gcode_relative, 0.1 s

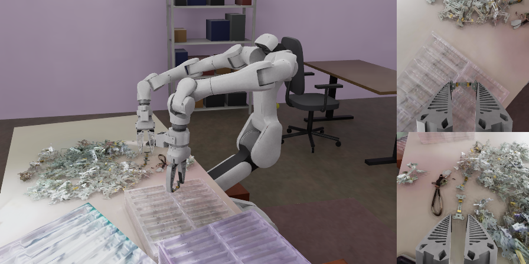R 560 -194 24, 10 43 -90, 97 -23 0, 46. L 562 340 93, 6 -6 -100, -77 -64 -1, 78. Camera 955 1692 827, -32 -88 -34, -94 34 0

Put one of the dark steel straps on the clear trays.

T1 G91 G1 X0.0 Y0.0 Z0.0 A0.0 B0.0 C0.0 S23.1
T2 G91 G1 X0.4 Y-0.9 Z-0.1 A0.0 B0.0 C0.4 S95.5
